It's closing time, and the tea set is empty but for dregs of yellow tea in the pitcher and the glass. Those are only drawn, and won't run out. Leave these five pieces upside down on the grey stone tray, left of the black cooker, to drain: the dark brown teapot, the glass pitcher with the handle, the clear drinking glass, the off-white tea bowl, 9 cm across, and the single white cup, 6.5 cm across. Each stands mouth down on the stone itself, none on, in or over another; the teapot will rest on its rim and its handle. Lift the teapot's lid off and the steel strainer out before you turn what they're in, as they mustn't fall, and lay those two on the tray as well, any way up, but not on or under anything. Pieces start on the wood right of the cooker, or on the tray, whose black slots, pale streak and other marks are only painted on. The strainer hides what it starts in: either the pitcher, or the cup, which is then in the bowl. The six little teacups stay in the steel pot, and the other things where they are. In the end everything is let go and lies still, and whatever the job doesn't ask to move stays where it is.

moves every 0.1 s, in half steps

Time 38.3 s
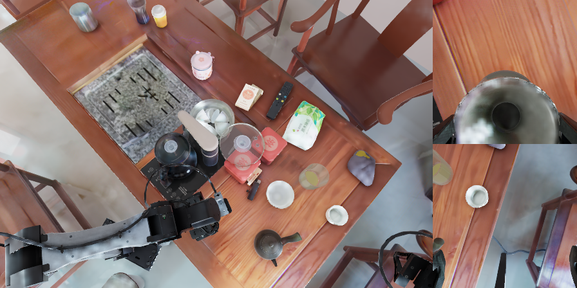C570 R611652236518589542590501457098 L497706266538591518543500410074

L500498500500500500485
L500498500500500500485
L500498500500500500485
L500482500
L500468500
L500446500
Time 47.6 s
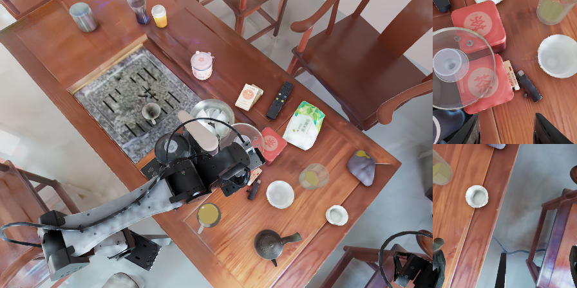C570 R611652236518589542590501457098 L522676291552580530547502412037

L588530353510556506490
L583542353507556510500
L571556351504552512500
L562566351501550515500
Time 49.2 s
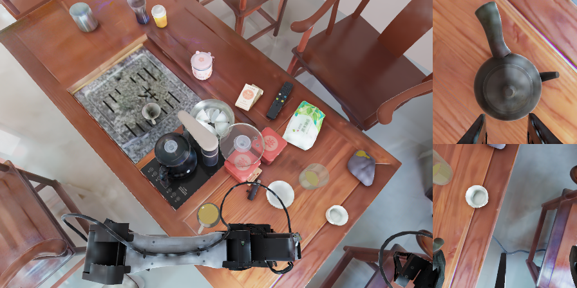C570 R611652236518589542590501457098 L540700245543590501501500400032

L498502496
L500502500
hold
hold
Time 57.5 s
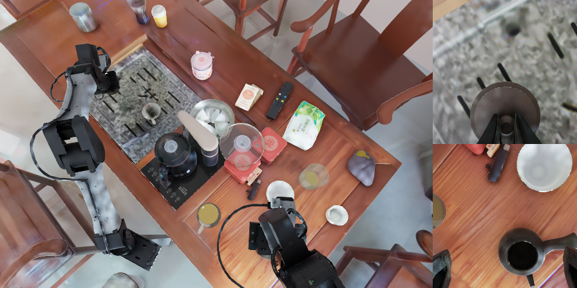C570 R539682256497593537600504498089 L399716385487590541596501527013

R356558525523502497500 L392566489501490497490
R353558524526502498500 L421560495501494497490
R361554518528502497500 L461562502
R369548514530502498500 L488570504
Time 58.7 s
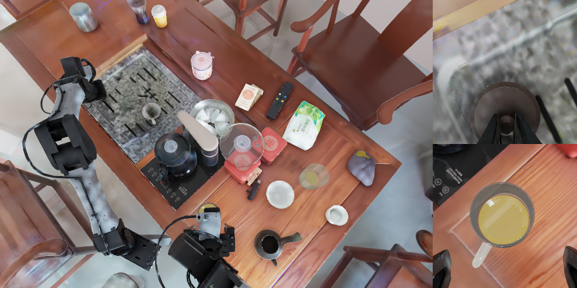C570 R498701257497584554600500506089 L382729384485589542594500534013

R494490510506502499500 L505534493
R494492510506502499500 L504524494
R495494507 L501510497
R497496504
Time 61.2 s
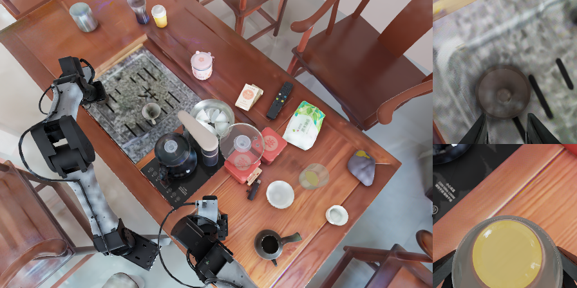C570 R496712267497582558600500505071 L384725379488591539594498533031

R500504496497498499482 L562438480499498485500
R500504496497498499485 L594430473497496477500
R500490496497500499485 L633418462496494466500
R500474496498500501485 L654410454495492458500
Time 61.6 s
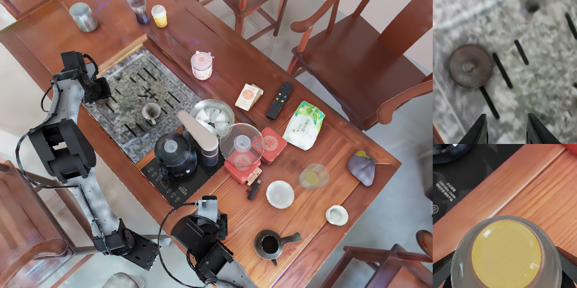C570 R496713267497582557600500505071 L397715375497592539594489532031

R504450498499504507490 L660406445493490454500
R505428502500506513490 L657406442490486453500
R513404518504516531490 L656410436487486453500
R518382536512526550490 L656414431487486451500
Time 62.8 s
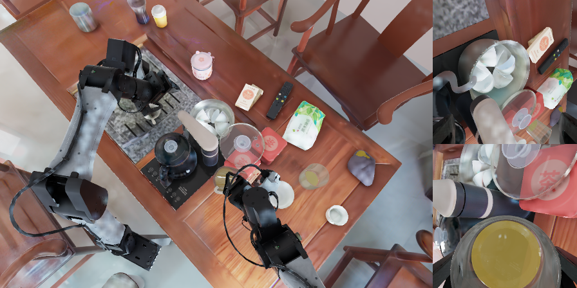C570 R519684290469560574560573466071 L469671346553580529569440540086

R552310590546530609490 L642416409472500453517
R555302584547526608490 L642412409472502453500
R555302575549522603490 L640406408472506453500
R554304567551518597490 L638400409472508453500
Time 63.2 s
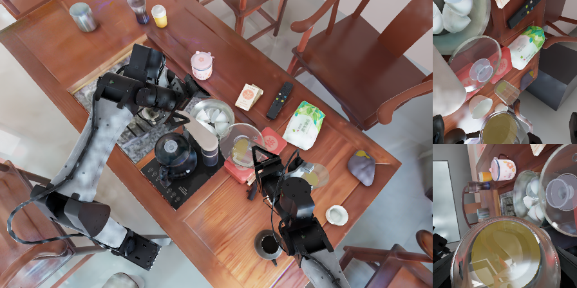C570 R531669304464534587514594469071 L492660331569570516558432545096

R538330550546510578490 L631396417475510454500
R525356537540506563490 L624396422478510455500
R506386521532500542490 L600406436480508461500
R497400513530498528490 L582418450483508466500
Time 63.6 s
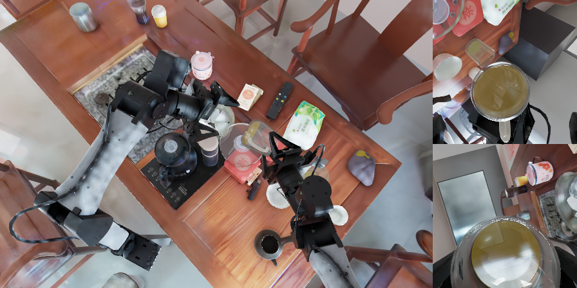C570 R536660309463518591488596476071 L510649319581558503549428550096

R495408507527498518490 L555434470489504474500
R496412506527498513490 L535448485495502480500
R498416505525500510490 L521464494498500487500
R499416507525500510490 L514468497500500491500
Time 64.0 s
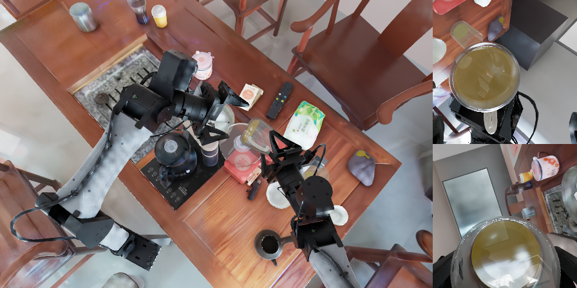C570 R536657309462515591484596478071 L515645316585553500545428553096

R501422506524500508490 L510472497503502492500
R500438504521500505490 L510472497503502492500
R500464500513500503490 L510478497501502493500
R501484497 L510478497501502493500
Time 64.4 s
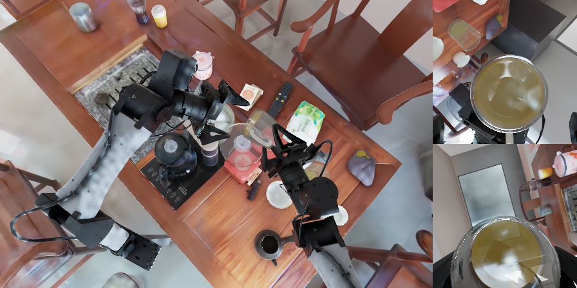C570 R536649310462505592481597487071 L515643316586552500544427553096

R501494497 L509482500502502495500
L507488501
L504496503
L504504503
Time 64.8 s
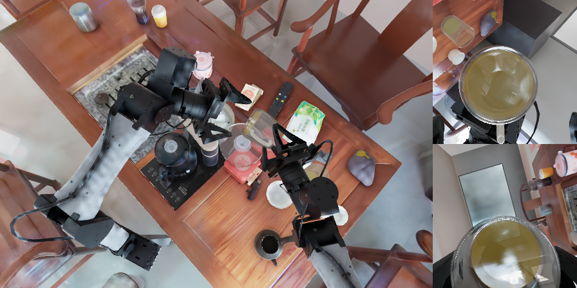C570 R536649310462505592481597487071 L516640316587549500542425551096

L502508504
L502508504
L502508504
L501508502
L501508502
L501506502
L501506502
L501506502
hold
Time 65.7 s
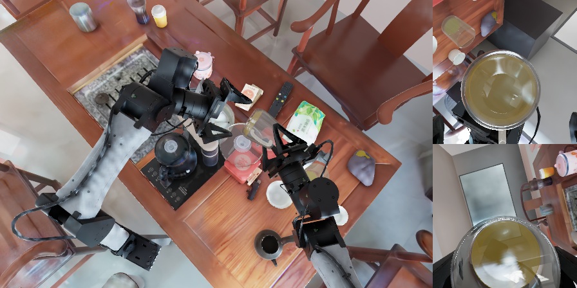C570 R536648310462504592481597488071 L516641316587550500543426552096

hold
hold
hold
hold
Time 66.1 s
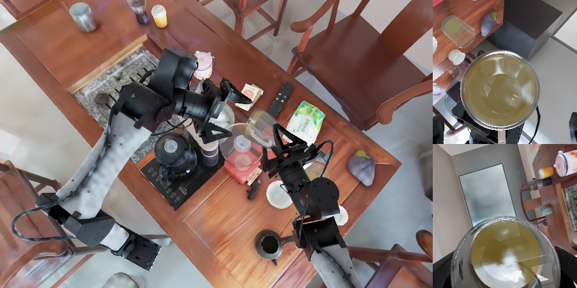C570 R536648310462505592481597487071 L516641316587550500543426552096

hold
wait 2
L506506499
L513514498
L532526497
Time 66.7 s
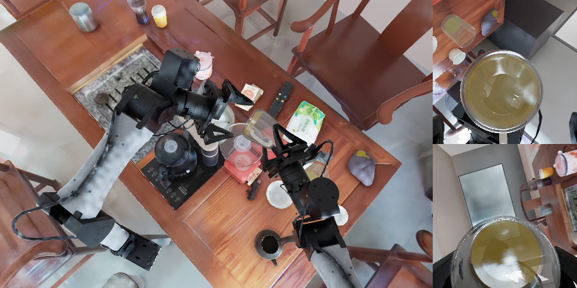C570 R536649310462505592481597487071 L517642315587550499543426551096

L548534498
L555534502
L554530509
L535520516504494498500
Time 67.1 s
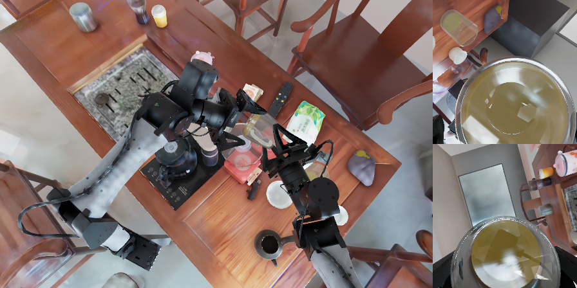C570 R536649310462505592481597487071 L526648313587550497545427551096

L521510519504494498500
L508502516504494498500
L504500512
L502502508
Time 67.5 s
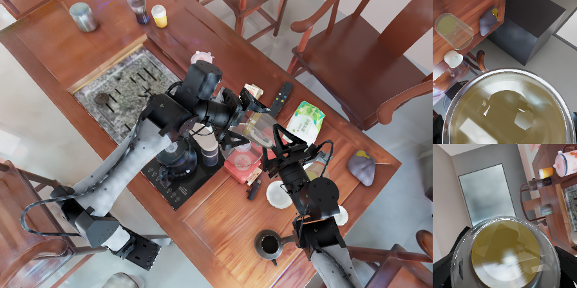C570 R536649310462505592481597487071 L527649314587549498543426551096

L499504507
L499504507
L498504505
L498504505501498502470
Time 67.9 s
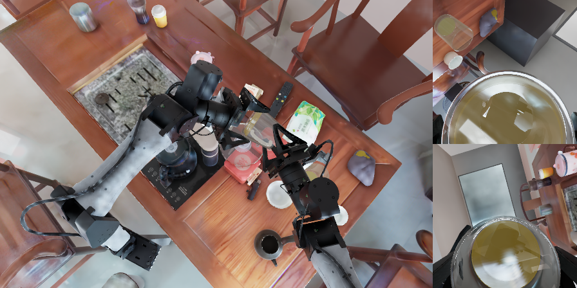C570 R536649310462505592481597487071 L528649315587549499543425551096

L499502503501498502470
L499500503501498502484
L499500503498498501486
L499500503500500500486
L499500503501500502486
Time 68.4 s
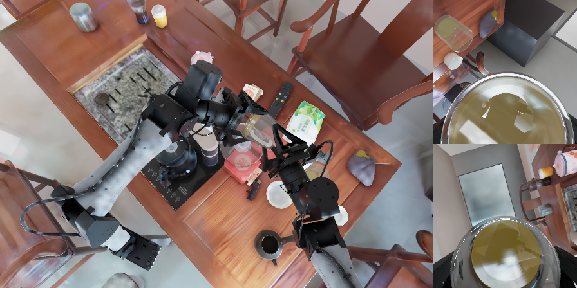C570 R536649310462505592481597487071 L528649315587549499542425551081

R500500500500500500518
R500500500500500500518
R500500500500500500514
R500504500 L499490498
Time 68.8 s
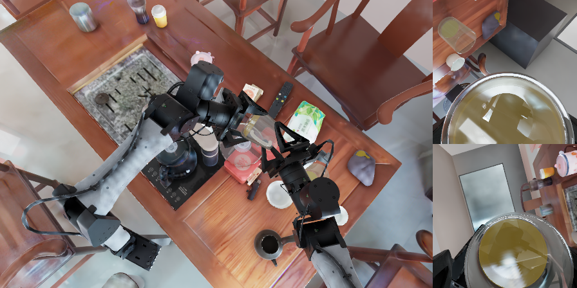C570 R536648310462504592481597488087 L528650315586551499543427552081

R500504500 L499490498
R500504500 L499490498
R501504497 L500490500
R503504492 L500490500
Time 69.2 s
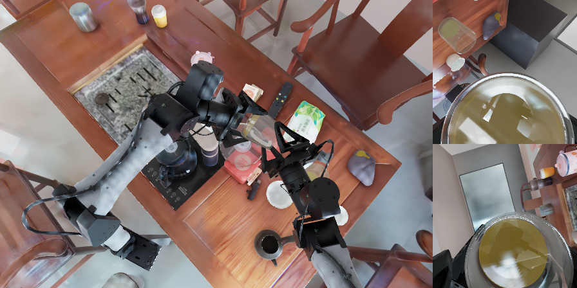C570 R536648310462504592481598488087 L527650315586551500543427552081

R515506463 L502492499
R528508435 L502494499
R539524418495502489500 L500498500
R544540422493502481500
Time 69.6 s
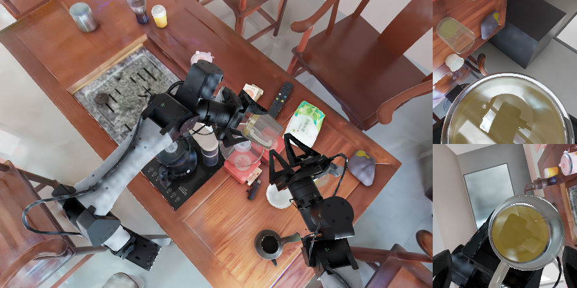C570 R541643300463500593482598492087 L528649315586550500543426552081

R544582453486502458500 L489506514503498501490
R543630479474502439500 L479514530507494505490
R549668496463502418510 L455530563517490512490
R555688493458502407510 L432544597525484519490
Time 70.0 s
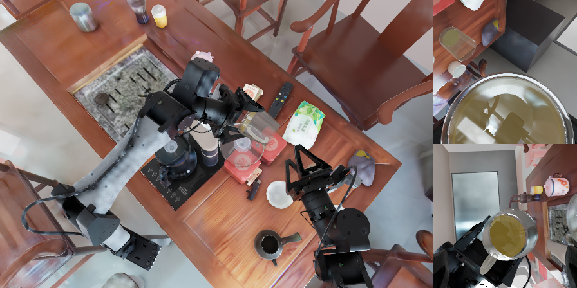C570 R549649296468510594508599492094 L524651320585552505544425549081

R561692487456500399506 L411554625536482527490
R564696484454498395500 L401556637541482533490
R571694480450496395500 L394550636546486538490
R578696477447496394500 L388546634548490538490
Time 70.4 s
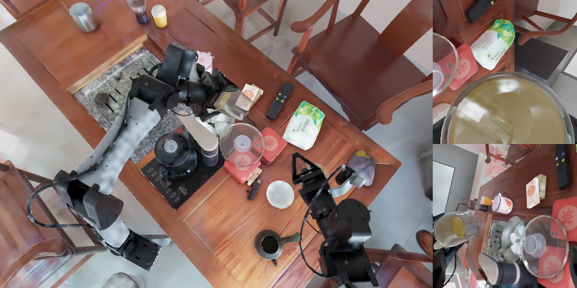C570 R558664295479533592552583482097 L508660342574562524551424540081

R584694471443494394500 L381546629547494544490
R587686468443490394500 L377550626544496547490
R589674462441488400500 L375556621540498549490
R589664460442486402500 L374562615537500551490
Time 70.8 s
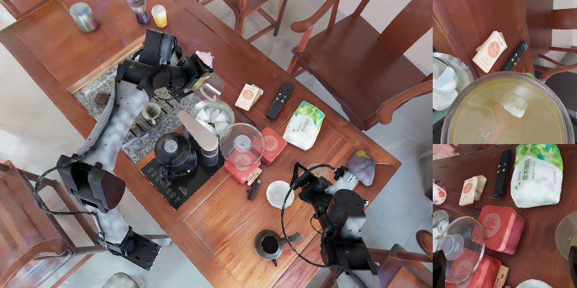C570 R568680294495552585582551474097 L492667360561569539564428528081

R578644459444486414500 L371568609534502555490
R569628459447488426500 L370572607532504555490
R550608462455492446500 L370578603530508556490
R538590465462494461500 L370580603529510557490
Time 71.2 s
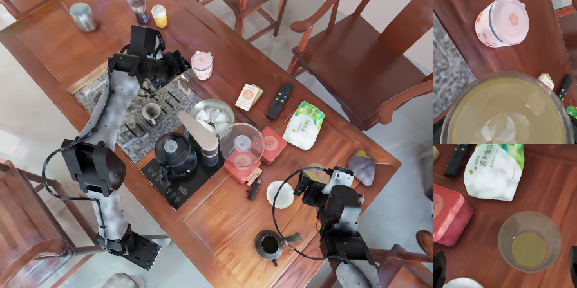C570 R579691292512563576596511475097 L469682377539578548582447519081

R524576468470498475500 L373584604530514559490
R518570469472500485500 L376586605530516559490
R512570470473502491500 L381592602530518561490
R510570470473502496500 L384594603530520561490
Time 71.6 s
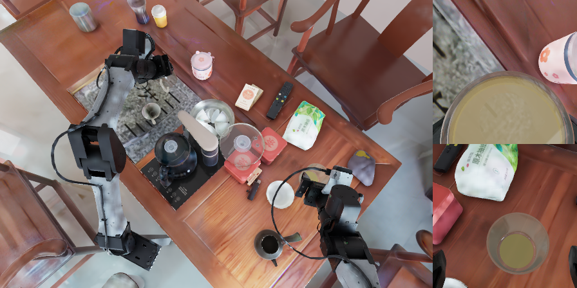C570 R580692292516564576597504477097 L452697389523582553594467510081

R508570471474504497500 L399588598531520558490
R508570471475504499500 L410578592531520554490
R504562473478504500500 L434558573528516542490
R504542478484502499500 L454540561525512532490
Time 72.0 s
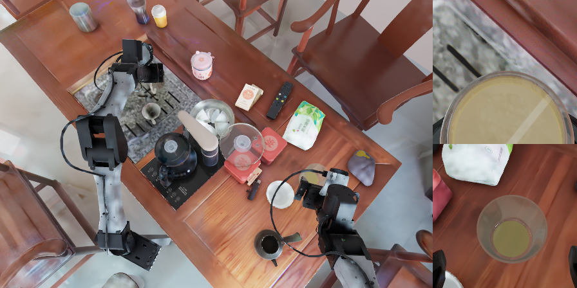C570 R581699289517570570597501476097 L438716400508581558600493496081

R502522486491502500500 L471528546521506521490
R502508495 L483528533517502512490
L486530521510500506490
L487536511506498504490
